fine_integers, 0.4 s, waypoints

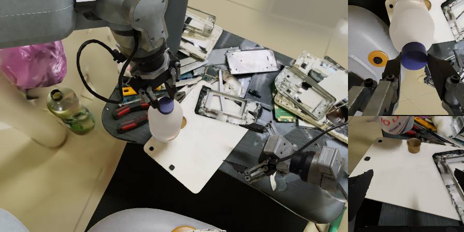R 364 -28 389, 11 89 -43, 99 -12 0, 92. L 351 130 560, -13 -21 -97, 84 -54 1, 31. Camera 125 37 1235, 29 10 -95, 31 -95 0
36427,-2752,38853,-16430,-14496,-10309,9204,35062,13048,56033,26325,14345,-3249,3068

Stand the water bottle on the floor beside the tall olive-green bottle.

36097,-422,39279,-17746,-13924,-10468,9220,31077,29376,56066,25402,15866,-3177,1206
